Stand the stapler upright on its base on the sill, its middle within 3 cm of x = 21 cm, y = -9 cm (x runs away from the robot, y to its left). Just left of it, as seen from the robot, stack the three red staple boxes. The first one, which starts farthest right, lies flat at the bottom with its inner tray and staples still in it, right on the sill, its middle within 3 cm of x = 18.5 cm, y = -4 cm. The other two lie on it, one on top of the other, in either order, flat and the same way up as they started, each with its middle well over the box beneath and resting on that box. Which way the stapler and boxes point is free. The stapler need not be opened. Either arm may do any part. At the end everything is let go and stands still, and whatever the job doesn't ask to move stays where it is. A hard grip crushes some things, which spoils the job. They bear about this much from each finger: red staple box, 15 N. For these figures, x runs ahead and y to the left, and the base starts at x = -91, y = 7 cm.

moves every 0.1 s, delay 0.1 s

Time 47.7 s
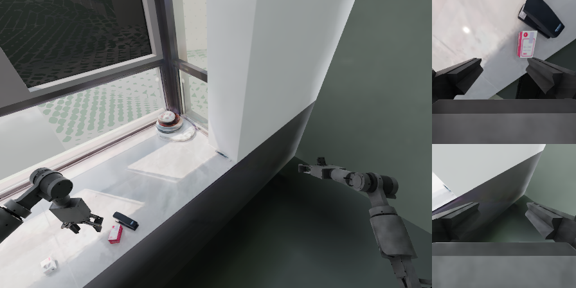C543 R609689410500565576600497502075e614645270 L369716341500600500600500508072e347636270 E500543

hold
hold
hold
hold
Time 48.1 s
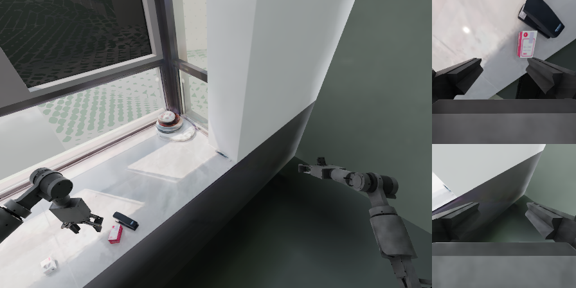C543 R609689410500565576600497502075e614645270 L369716341500600500600500508072e347636270 E500543

hold
hold
hold
hold
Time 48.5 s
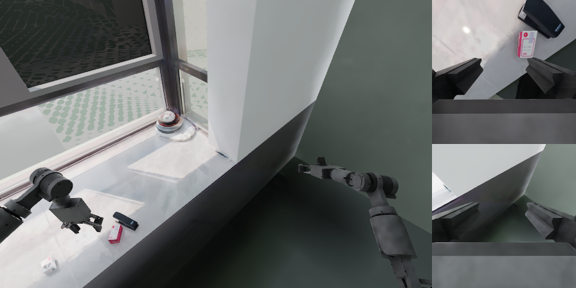C543 R609689410500565576600497502075e614645270 L369716341500600500600500508072e347636270 E500543

done
